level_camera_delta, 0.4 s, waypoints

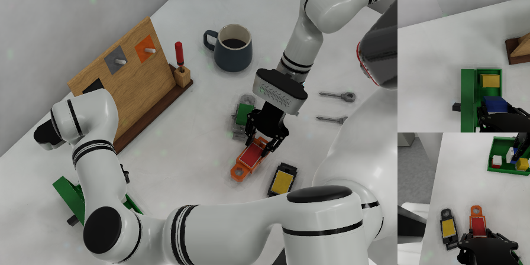R 124 1016 550, -27 90 -33, -78 0 63, 33. L -174 1007 433, 1 100 -3, 77 1 63, 48. Camera 1079, 0 87 50, 100 0 0

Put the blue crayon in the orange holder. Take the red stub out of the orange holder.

R484437637527502491488 L499493501500500500488
